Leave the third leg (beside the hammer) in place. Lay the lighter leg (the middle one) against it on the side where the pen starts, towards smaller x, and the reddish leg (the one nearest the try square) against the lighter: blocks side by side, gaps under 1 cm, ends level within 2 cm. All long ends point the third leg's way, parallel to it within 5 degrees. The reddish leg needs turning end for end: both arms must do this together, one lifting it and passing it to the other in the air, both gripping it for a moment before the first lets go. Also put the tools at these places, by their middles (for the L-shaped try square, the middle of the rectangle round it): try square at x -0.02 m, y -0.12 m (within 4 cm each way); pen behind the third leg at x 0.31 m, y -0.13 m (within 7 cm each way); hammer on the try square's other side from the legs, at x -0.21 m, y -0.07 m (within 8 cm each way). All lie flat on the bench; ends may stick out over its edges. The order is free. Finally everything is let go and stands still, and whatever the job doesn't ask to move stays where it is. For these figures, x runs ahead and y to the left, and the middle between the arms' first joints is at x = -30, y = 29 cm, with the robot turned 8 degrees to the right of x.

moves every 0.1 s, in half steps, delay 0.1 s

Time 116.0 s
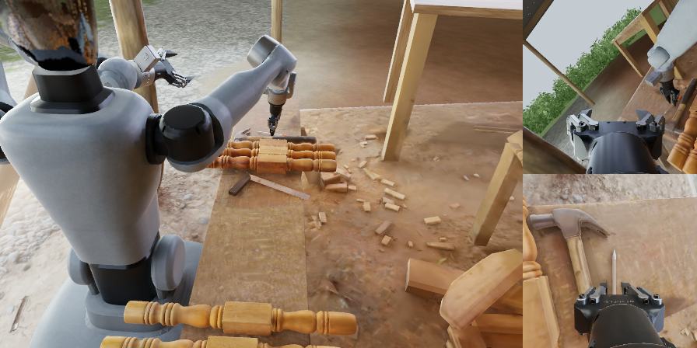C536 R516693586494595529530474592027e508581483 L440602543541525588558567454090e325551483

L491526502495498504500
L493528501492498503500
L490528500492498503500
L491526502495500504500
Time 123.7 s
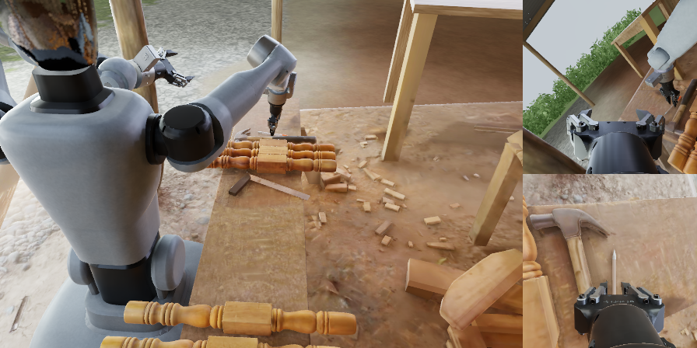C536 R516693586494595529530474592027e508581483 L440602543541524588558568454090e325551483

L492528499492498503500
L492528499494498505500
L490526500495498504500
L490526500495498504500
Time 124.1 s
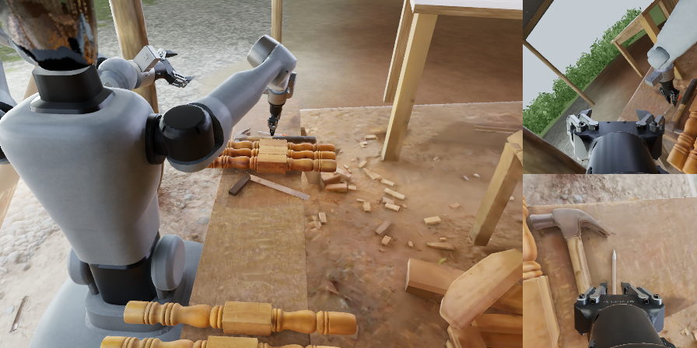C536 R516693586494595529530474592027e508581483 L439602543541524588558567454090e325551483

L492528499492498503500
L493528501492498503500
L493526501494500505500
L491526502495500504500
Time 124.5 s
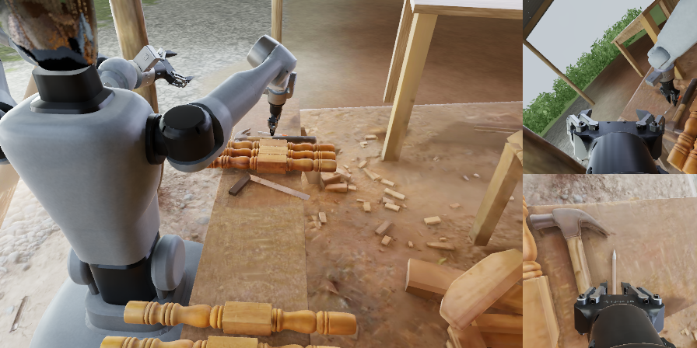C536 R516693586494595529530474592027e508581483 L440602543541525588558567454090e325551483

L490526503495498504500
L488528502492496503500
L490530500492498503500
L493526501495498504500
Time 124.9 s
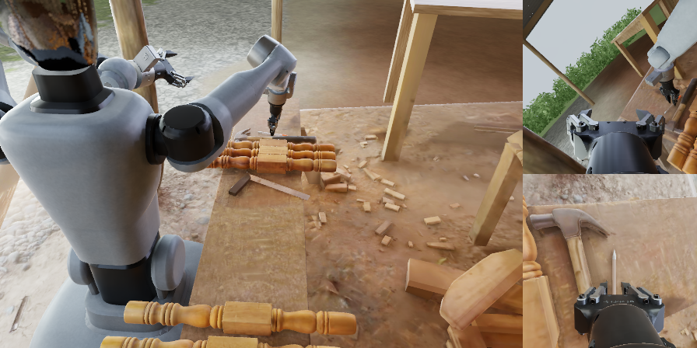C536 R516693586494595529530474592027e508581483 L440602543541524588558567454090e325551483

L491528502494498505500
L492530499492498503500
L491528502492498503500
L491526502495498504500
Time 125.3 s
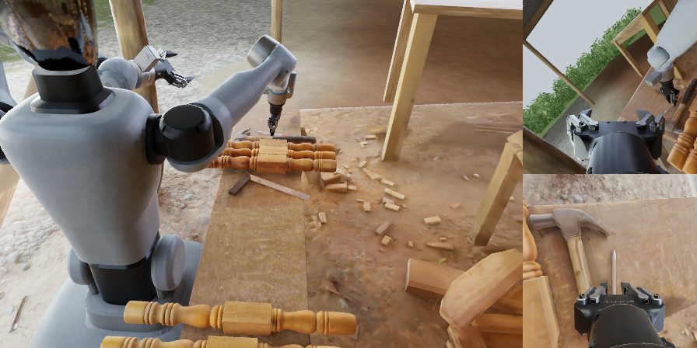C536 R516693586494595529530474592027e508581483 L440602543541525588558567454090e326551483

L491526502495498504500
L490528500492498503500
L490528500492498503500
L491526502495500504500
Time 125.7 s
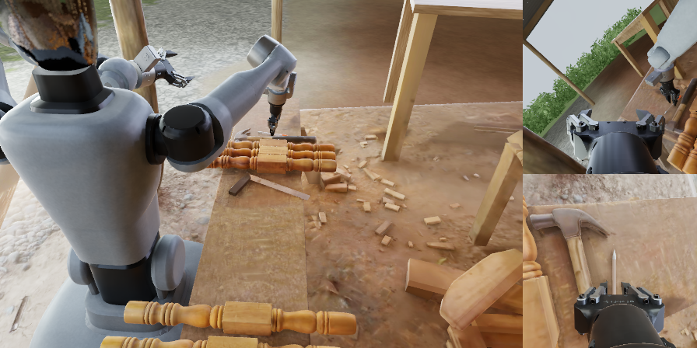C536 R516693586494595529530474592027e508581483 L439602543541525588558567454090e326551483

L491526502495500504500
L490530500492498503500
L492528499492498503500
L492526499492498503500
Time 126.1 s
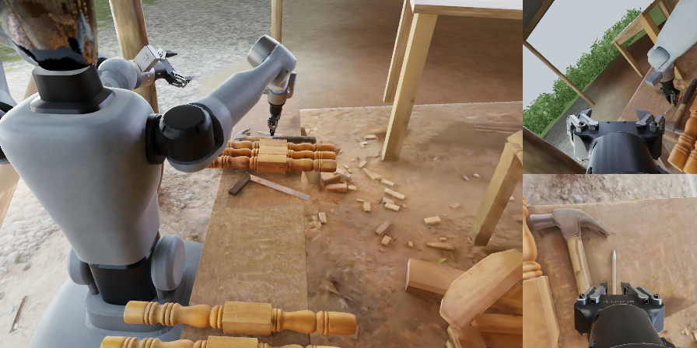C536 R516693586494595529530474592027e508581483 L439602543541524588558567454090e325551483

L492526499492498503500
L493526501495498504500
L491526502495498504500
L491528502494498505500
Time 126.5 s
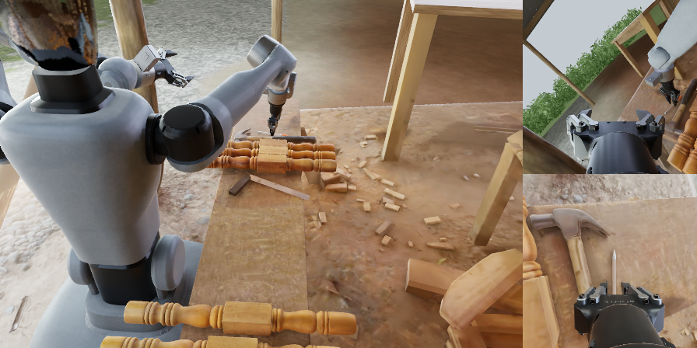C536 R516693586494595529530474592027e508581483 L440602543541524588558567454090e325551483

L490528500494498505500
L490528500492500503500
L491528502494500502500
L490526503495498504500
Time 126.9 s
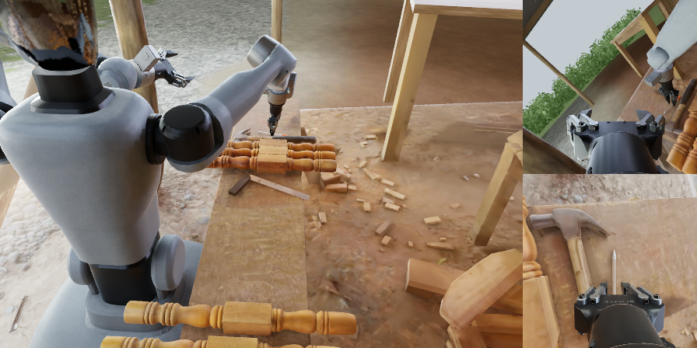C536 R516693586494595529530474592027e508581483 L440602543542524588558567454090e325551483

L490530500494498505500
L492530499494498505500
L490528500494498505500
L490528500494498505500
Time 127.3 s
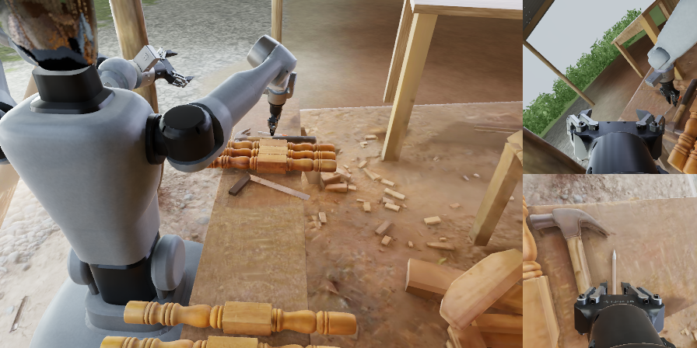C536 R516693586494595529530474592027e508581483 L440602543541524588558567454090e325551483

L490528500492498503500
L490528500492498503500
L493526501495498504500
L493526501495498504500
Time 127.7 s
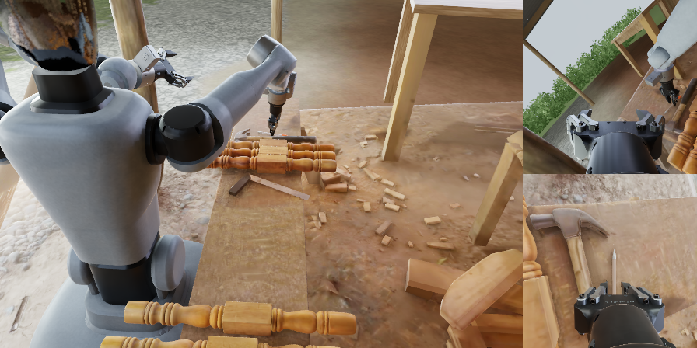C536 R516693586494595529530474592027e508581483 L439602543541524588558567454090e325551483

L492528499494498505500
L490528500492498503500
L491526502494500502500
L493526501495500504500
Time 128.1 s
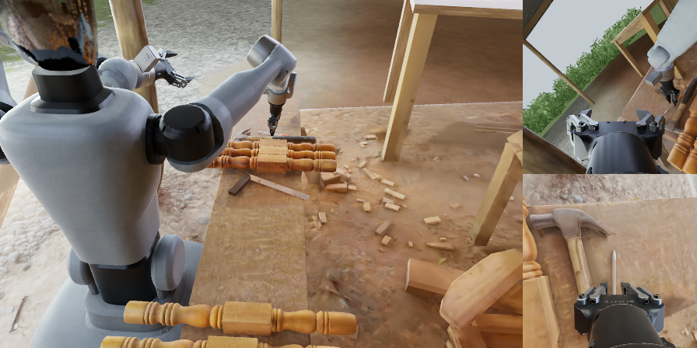C536 R516693586494595529530474592027e508581483 L440602543541524588558567454090e325551483

L490528500494498505500
R500474500 L480528511488500504500
R499450498 L471524521483504504500
R502430493497494502510 L462516533483504501500
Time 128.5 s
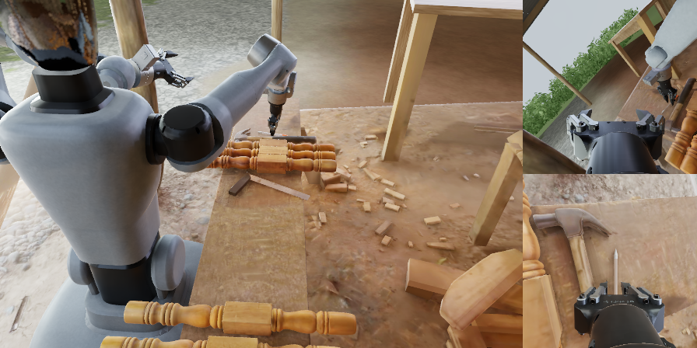C536 R517691585495596528530475592027e508579483 L438603544544528585556565449090e321551481

R506426485491488505510 L459518535483504501500
R513436477488486504516 L454520539480504503500
R511446478490486503512 L454518539478504502500e456494461
R507462487494490502507 L464516531484500502500e476488470
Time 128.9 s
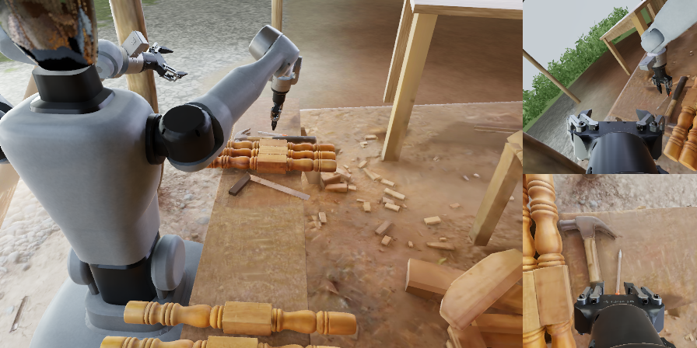C536 R518680579489598517521485597045e509574481 L433602551549537579553559439090e310552474

R506474488494492502509 L467518526487500503500
R502480480491490502507 L472524520484502502500
R500482484493490501505 L469522522486500501500
R497486490494490499500 L475520517488500502500
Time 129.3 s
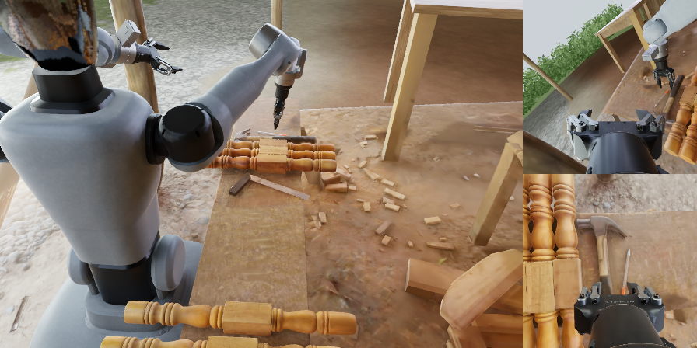C536 R519677574487599510515492598053e509573481 L429601555551541576551556435090e306551469

R495488494496492498500 L477524513488500502500e496488485
R495492497497494500500 L480524511488500502500e499484486
R492494496497494500500 L479524512488500502500
R493494498 L482524509490500500500
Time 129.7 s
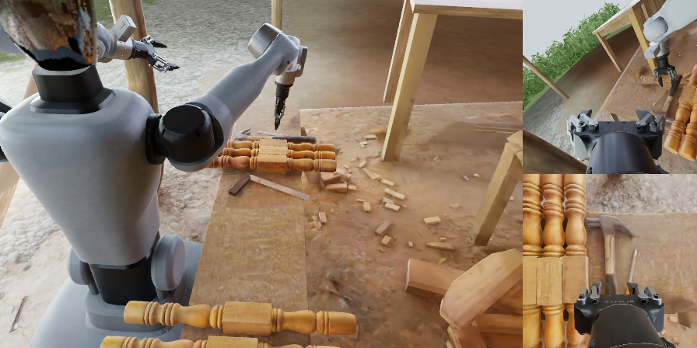C536 R519676572488599506511495599053e508573481 L427600557553544573550554432090e305550467

R490496497497494500500 L480524511490498500500
R492494496497494500500 L483524508488500502500e501490492
R494494502 L484524505491500502500e502490493
R494494502 L487522503494498502500
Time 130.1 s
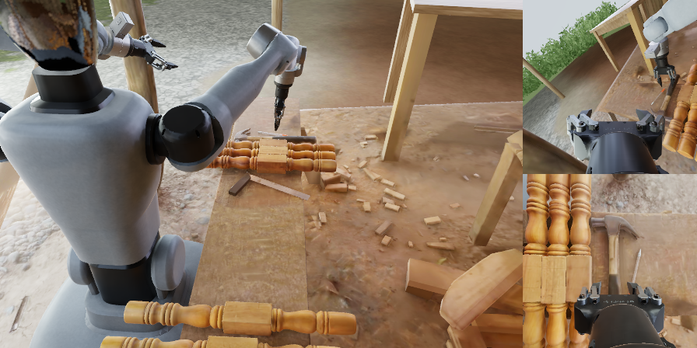C536 R519676571488599504509497600053e508573482 L425600559553545572549552431090e305549466

R494494505 L492528499493498501500
R495492507 L492528499493498501500
R495492507 L490528497491498502500
R495494507 L490528497492498503500
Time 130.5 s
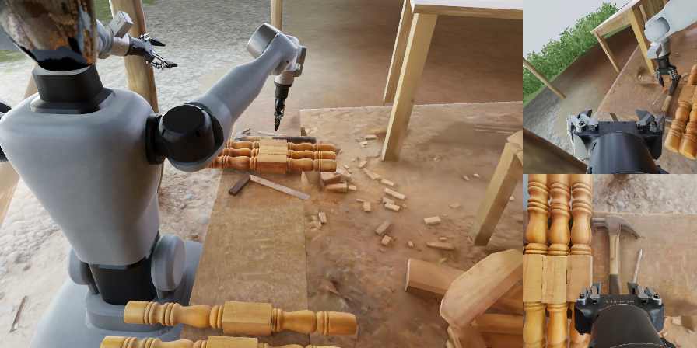C536 R519676571488599503509498600053e508573482 L425600559553545572550552430090e305549465

R495494507 L492526499494498502500
R494494505 L492526499493498501500
R494494505 L492528499493498501500
R494494505 L493528498493498501500
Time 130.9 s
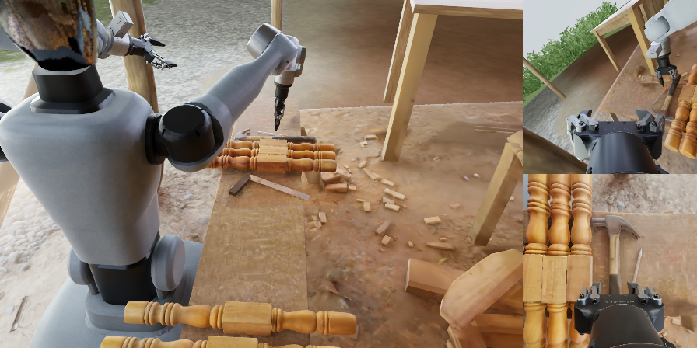C536 R518677571488599503508498600053e508573482 L425600559553545572550552431090e305548465

R495492507 L490528497491498502500
R495492507 L492528496491498502500
R496492508 L492526499494498502500
R496492508 L492526499494498502500
